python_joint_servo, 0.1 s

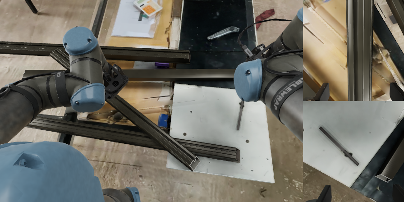R joints -74 -87 -122 -53 88 -110, 477 -264 160, 13 3 -99, 80 58 12, 88. L joints -73 -90 -134 -41 89 140, 423 233 80, 7 -1 -100, -83 55 -6, 87. Camera 71 0 759, 44 10 -89, 12 -99 -6
right.servo_j([-1.291, -1.520, -2.134, -0.927, 1.528, -1.922])
right.gripper.move(0.088)
left.servo_j([-1.271, -1.563, -2.343, -0.721, 1.546, 2.442])
left.gripper.move(0.087)

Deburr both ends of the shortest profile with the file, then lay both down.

right.servo_j([-1.289, -1.580, -2.154, -0.885, 1.533, -2.145])
